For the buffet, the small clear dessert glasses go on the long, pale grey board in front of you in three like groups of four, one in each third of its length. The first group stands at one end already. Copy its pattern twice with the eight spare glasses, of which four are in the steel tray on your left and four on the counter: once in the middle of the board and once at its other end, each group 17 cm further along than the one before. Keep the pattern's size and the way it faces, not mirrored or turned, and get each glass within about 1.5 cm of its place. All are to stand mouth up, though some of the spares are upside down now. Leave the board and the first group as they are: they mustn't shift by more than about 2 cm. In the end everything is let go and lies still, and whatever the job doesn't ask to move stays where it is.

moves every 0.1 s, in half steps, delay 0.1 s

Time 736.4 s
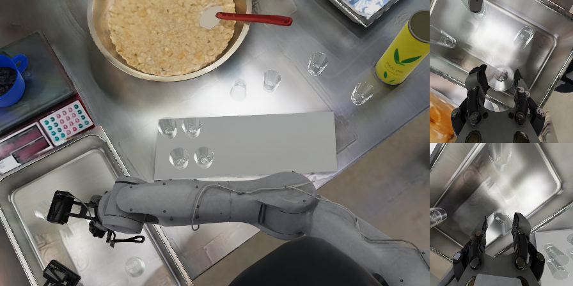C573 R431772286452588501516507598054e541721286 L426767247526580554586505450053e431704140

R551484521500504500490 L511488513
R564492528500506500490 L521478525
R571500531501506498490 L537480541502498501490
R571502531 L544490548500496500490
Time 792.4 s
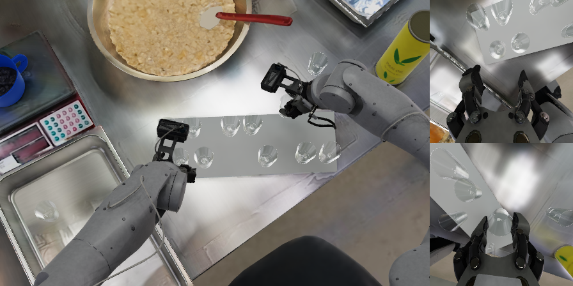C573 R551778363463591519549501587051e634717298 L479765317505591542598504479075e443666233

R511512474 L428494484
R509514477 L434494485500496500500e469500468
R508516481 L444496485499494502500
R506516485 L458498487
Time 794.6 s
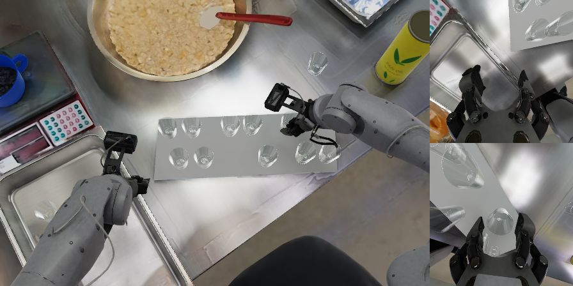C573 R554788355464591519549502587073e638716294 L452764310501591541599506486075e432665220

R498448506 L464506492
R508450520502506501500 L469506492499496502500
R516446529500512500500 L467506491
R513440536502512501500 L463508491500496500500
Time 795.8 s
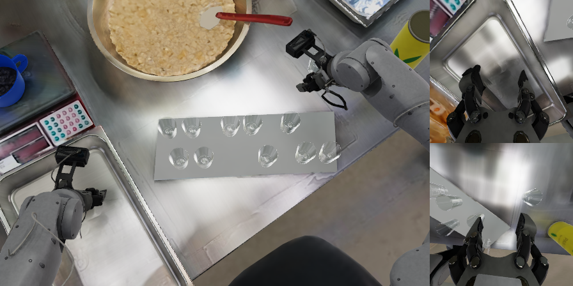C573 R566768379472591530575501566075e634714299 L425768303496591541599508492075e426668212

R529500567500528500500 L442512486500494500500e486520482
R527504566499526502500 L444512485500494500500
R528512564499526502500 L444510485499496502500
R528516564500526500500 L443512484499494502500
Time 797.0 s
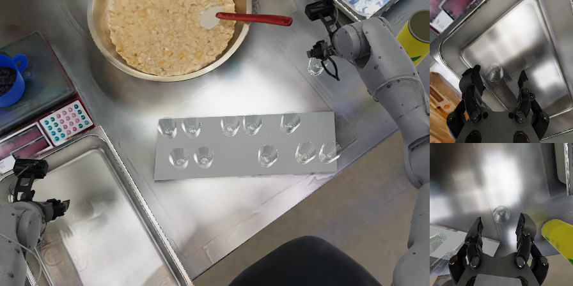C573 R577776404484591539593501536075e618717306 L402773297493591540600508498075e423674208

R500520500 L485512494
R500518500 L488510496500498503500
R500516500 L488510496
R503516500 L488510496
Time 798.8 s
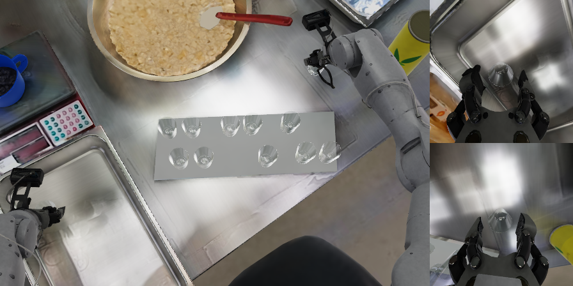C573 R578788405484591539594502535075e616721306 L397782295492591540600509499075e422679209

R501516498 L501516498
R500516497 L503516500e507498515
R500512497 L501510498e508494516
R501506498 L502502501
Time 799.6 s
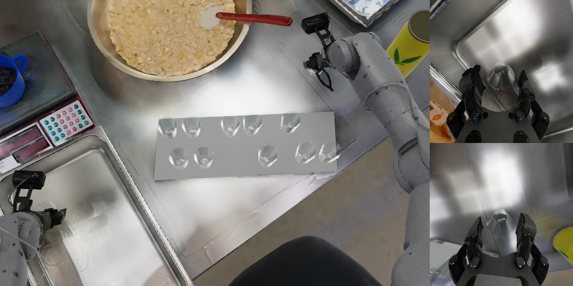C573 R578791404484591539594501535075e615722306 L396785294492591540600510499075e423679211

L503500502
L503498502
L503498502
L503500502
L503500502
L503500502
L503500502
L503500502
L503500502
hold
R500500500500500500460 L502500501500500500460
R500500500500500500460 L502500501500500500460
R500500500500500500460 L500500500500500500460
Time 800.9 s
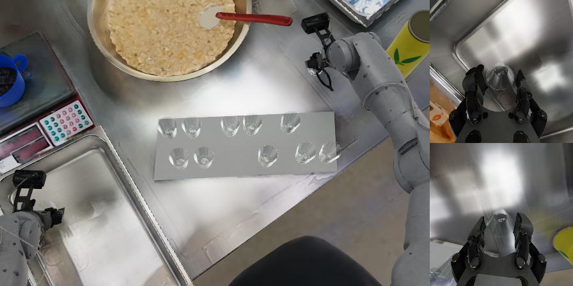C573 R578791404484591539594502535058e615722306 L397785294492591540600509499059e423679211

R500500500500500500460 L500500500500500500460
R500500500500500500460 L500500500500500500460
R500500500500500500460 L500500500500500500460
hold
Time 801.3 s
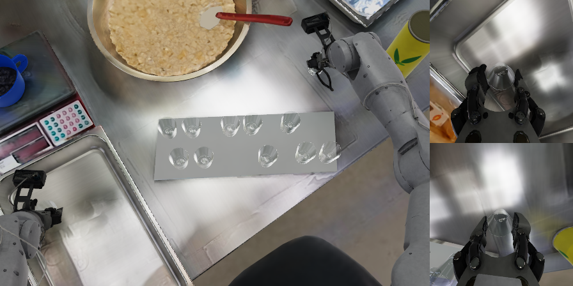C573 R578791404484591539594502535053e615721306 L397785294492591540600509499054e423678211

hold
R500472500 L502472501
R500444500 L503444502
R499414504 L503414507
R499402504 L503404507
R498434506 L501438506
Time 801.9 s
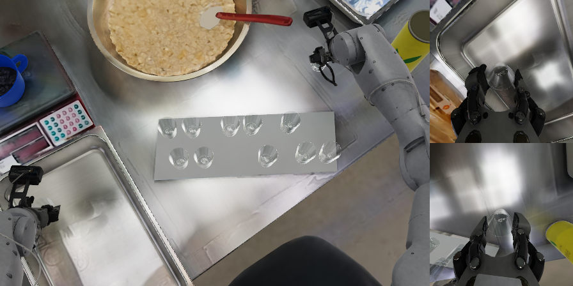C573 R578781404485591538594501535053e617719306 L398774294492592539600509499054e423673209

R498472506 L497474505
hold
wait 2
R500500493500498500490 L518500503500502497490
R498500486500494500490 L537498509500508497490
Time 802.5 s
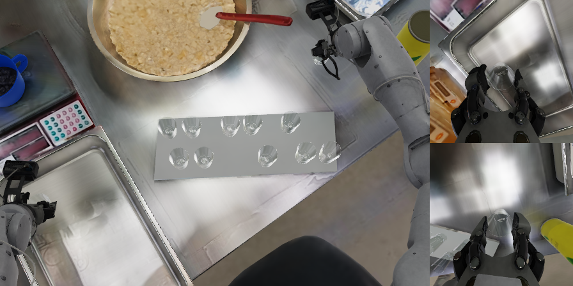C573 R578775404484591539593501536053e619717306 L399769295492591540600509498054e424670207

R498502479498492499490 L558498519501514498490
R499502477500490500490 L567496523500516500490
R497502476500490500490 L571496524500516500490
R500502476500490500490 L571494524500518500490
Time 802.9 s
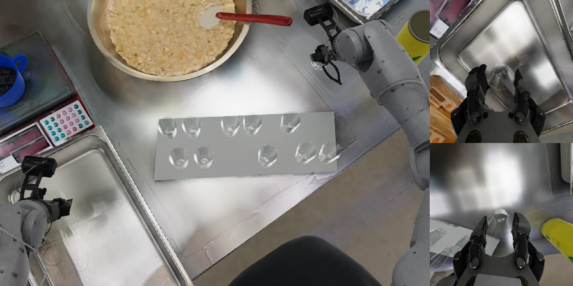C573 R577775400482591537591501541053e622717305 L409769298497592540599508490054e425669208

R497500476500490500490 L570496523501518498490
R499500477500490500490 L570496523501518498490
R499500477500490500490 L570496523501516498490
R499500477500490500490 L571494524501518498490
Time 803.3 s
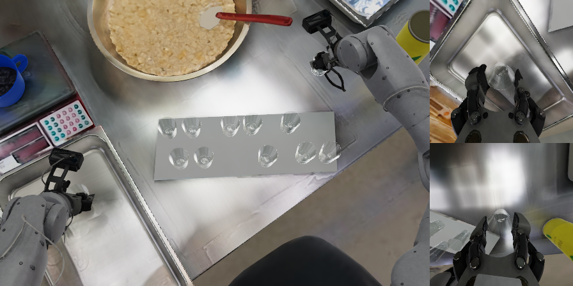C573 R576775395479591536588502547053e626717303 L423768302502592540598507479054e427667212

R497502476500490500490 L571496524500518500490
R497502476502490501490 L571496524500518500490
R497500476502490501490 L571496524501516498490e509506519
R500500476500490500490 L571498521501516498490e509508519
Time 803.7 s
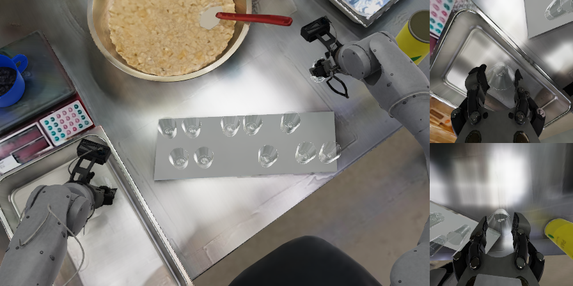C573 R575776390476591534585502553053e630716300 L437767306507591540595506468054e429666216

R499500477500490500490 L572500519501516498490
R499500477501490498490 L574500520500518500490
R497500476501490498490 L571500521500518500490
R496502475500490500490 L571498521501518498490
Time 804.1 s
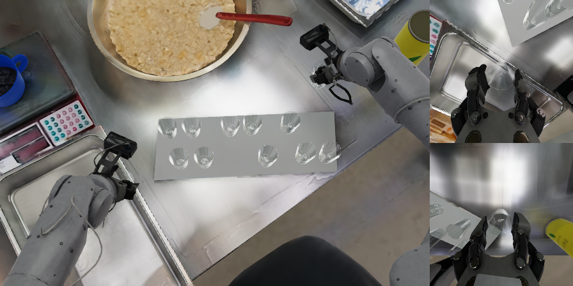C573 R575776385475591533581501559053e634715298 L450767310513591539591505458054e432667221

R497502476500490500490 L568498521501516498490
R499500477502490501490 L570498523501516498490
R496500478502490501490 L571498521498518499490
R499502477500490500490 L570498523500516500490
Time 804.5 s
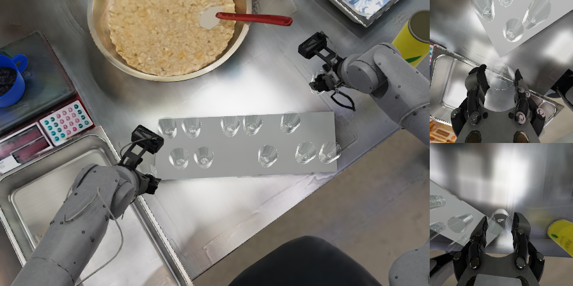C573 R574776381472591531576501565053e637714296 L464767314518591537585504448054e436668227

R497500476500490500490 L570498523501516498490
R497500476500490500490 L571498521501516498490
R497502476500490500490 L570498523501516498490
R497502476500490500490 L571498521501516498490e525518530
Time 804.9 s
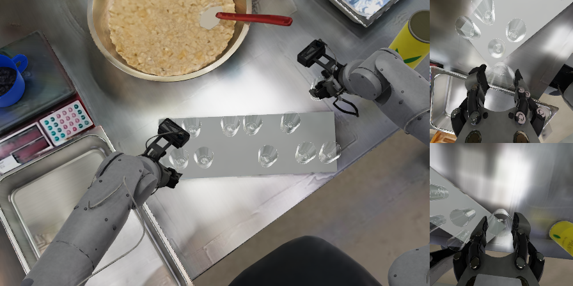C573 R573776376470591529571502570053e640712294 L478766318523591535579504439054e442669233

R499502474500490500490 L569500520498516499490e528518530
R499502474500490500490 L571498521500516497490
R499504474500490500490 L571498524501516498490
R497504476500490500490 L570498523501516498490
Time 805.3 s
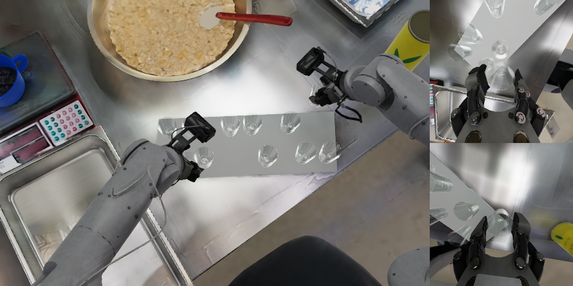C573 R572776371468591527566502575053e642710292 L491766322528591532572503430054e448671239

R499504474500490500490 L571498521501516498490
R497504473500490500490 L571498521501516498490
R499506474500490500490 L569500520500516500490
R497506476500490500490 L569500520500516500490
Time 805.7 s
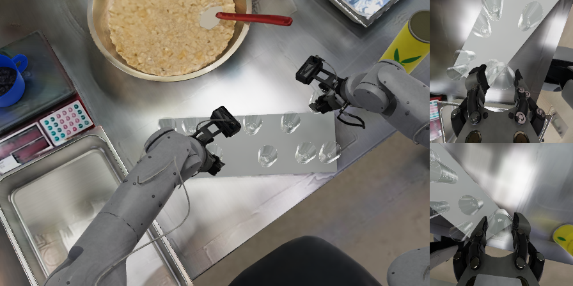C573 R572777366466591525561502579053e645708291 L505766326532590529563502423054e456674244

R497508476498490499490 L568508521501516498490
R496508475498490499490 L568514521501516498490
R497510476500490500490 L561532518501514498490
R497512476500492500490 L554544517501512498490
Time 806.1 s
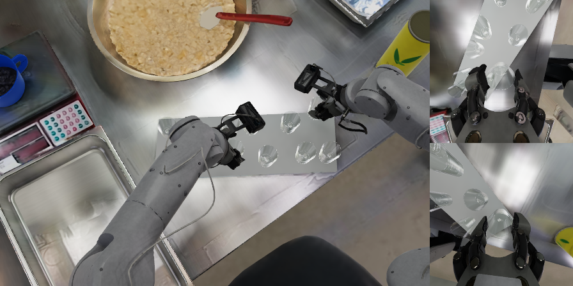C573 R571778362464591522555502583053e646707289 L518768330536590525554502416054e465679249

R501516478500494500490 L536554508500508500490
R499516484500494500490 L521552505e536534511
R501514488500494497490 L510546503
R500518490 L506536502
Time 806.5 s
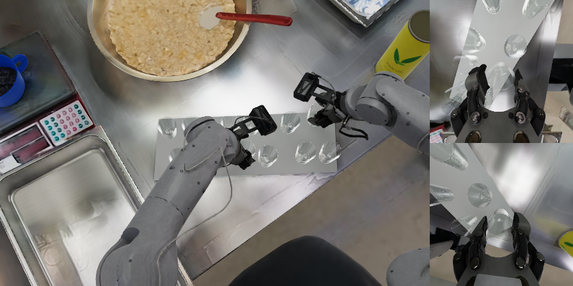C573 R571780358464591520552502586053e647706288 L524777331537590524550502414054e473687252

R499524492 L503530500
R499526492500498500490 L503524500
R499520494 L503520500
R500518497 L503516500
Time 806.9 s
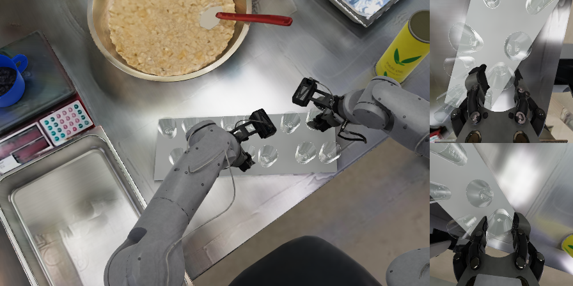C573 R570784357464591520550501586053e647707288 L525783331537590524550502414054e475691253

R500516497500498500490 L502516501
R500516497 L502516501
R500516497 L503516500
R500512497 L503510500e513500502
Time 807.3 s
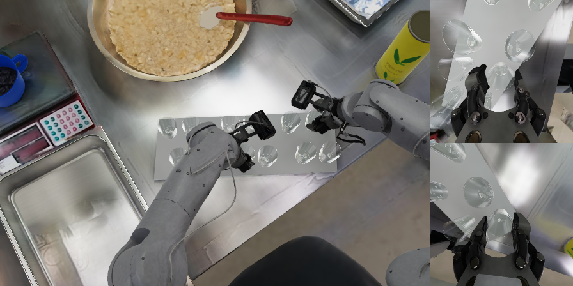C573 R570787356463591520549501587053e647707288 L525786332537590524550502414054e476693253

R500508497 L503504500e513496502
hold
hold
hold
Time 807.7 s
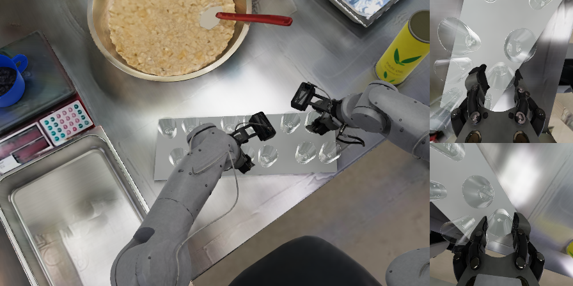C573 R570788356463591520549501587053e647708288 L525787331537590523550502414054e477693253

hold
hold
R500500500500500500524 L500500500500502500523
R500500500500500500524 L500500500500502500523
R500500500500500500521 L499500502500500500520
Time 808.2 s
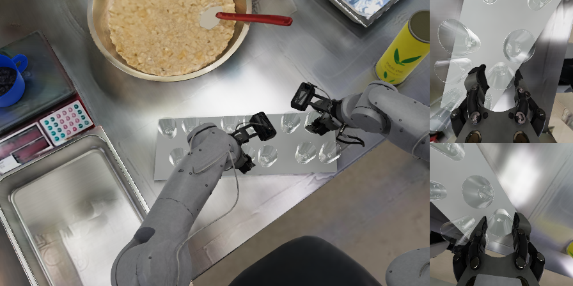C573 R570788356463591520549501587063e647708288 L525786331538590523550502413064e477693253

hold
hold
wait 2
R500470500 L501472498
R500442500 L501442498
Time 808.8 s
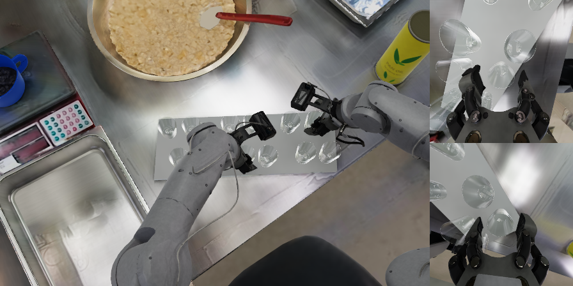C573 R570788356464591519549501587076e647707288 L525786331537590523550501413075e477691253

R499408504 L497410505
R501394506 L494398505
R500384507 L497388505
R498382506 L498386503
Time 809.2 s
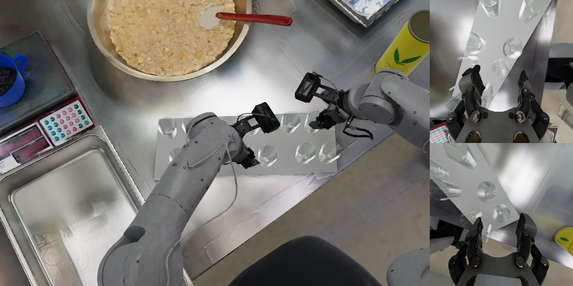C573 R571771355464591518549502587076e649703287 L525769331537590522550501413075e474681252

R497426505 L498430503
R497470505 L498474503
hold
hold
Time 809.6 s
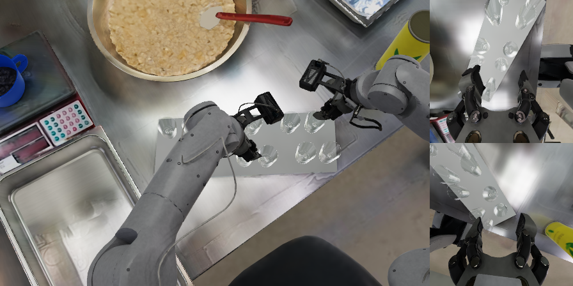C573 R570760356463591520549501587076e649701287 L525758332538590523550502413075e473674250

hold
hold
hold
hold
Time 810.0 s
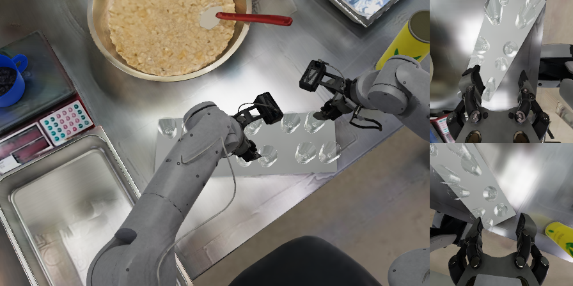C573 R570759356463591520549501587076e649701287 L525758331537590523550502413075e473674250

hold
hold
hold
hold
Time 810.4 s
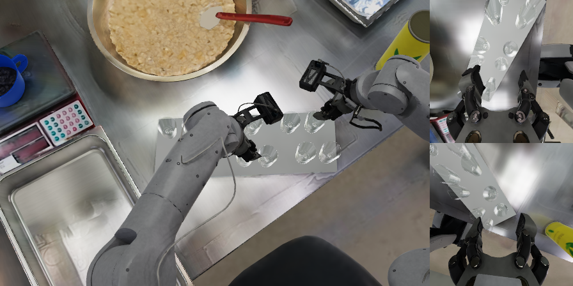C573 R570759356463591520549501587076e649701287 L525758331537590523550502413075e473674250

hold
hold
hold
hold
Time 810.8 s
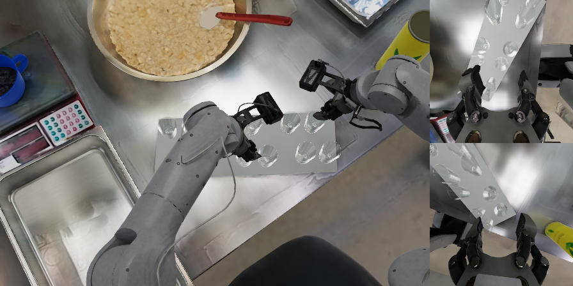C573 R570759356463591520549501587076e649701287 L525758331537590523550502413075e473674250

done
